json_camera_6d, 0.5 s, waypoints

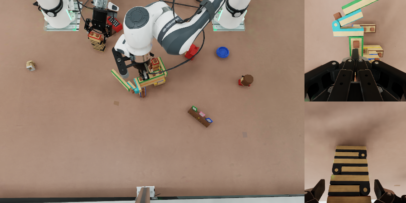R -310 -337 1136, -24 85 46, 94 32 -9, 88. L -45 -119 892, -1 32 95, -35 -89 30, 1. Camera 1050, 2 -32 -95
{"right": {"position": [-0.310, -0.337, 1.136], "rotation": [0.226, -0.408, 0.884, 0.943, 0.320, -0.093], "gripper": 0.088}, "left": {"position": [-0.045, -0.119, 0.892], "rotation": [-0.937, 0.328, -0.120, -0.349, -0.888, 0.298], "gripper": 0.001}}

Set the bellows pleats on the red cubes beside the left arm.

{"right": {"position": [-0.309, -0.337, 1.136], "rotation": [0.228, -0.410, 0.883, 0.942, 0.321, -0.095], "gripper": 0.048}, "left": {"position": [-0.045, -0.119, 0.892], "rotation": [-0.937, 0.329, -0.120, -0.350, -0.888, 0.299], "gripper": 0.000}}
